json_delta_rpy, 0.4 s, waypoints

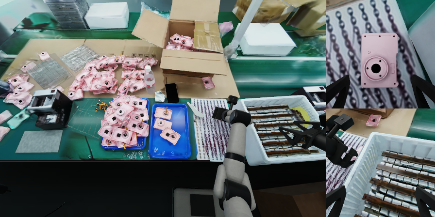R 526 -202 216, 75 36 -55, 39 -92 -7, 89. L 653 -3 51, 48 -16 -86, -31 -95 1, 81. Base. Camera 304 335 748, 48 2 -88, 4 -100 0

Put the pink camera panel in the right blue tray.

{"right": {"position": {"x": -0.8, "y": 0.6, "z": -0.7}, "rotation": {"roll": 0.4, "pitch": 0.1, "yaw": 1.2}}, "left": {"position": {"x": 2.0, "y": 0.1, "z": -6.0}, "rotation": {"roll": 0.2, "pitch": 0.9, "yaw": 0.1}}}
